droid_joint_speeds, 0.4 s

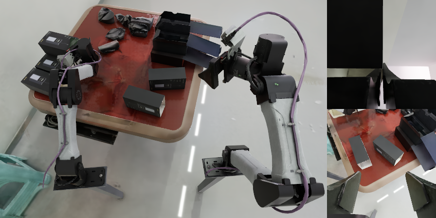R joints -2 54 70 -41 -41 -17, 261 -216 351, 70 64 -32, 67 -74 -1, 87. L joints -3 149 106 42 -55 -91, 672 390 147, 62 79 -1, 1 1 100, 2. Camera -166 -35 861, 48 -2 -88, -8 -100 -2

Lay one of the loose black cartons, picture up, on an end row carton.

[0.00, 0.00, 0.00, 0.00, 0.00, 0.00, 0.00, 0.00, -0.01, -0.02, 0.00, 0.00, 0.00, 1.00]
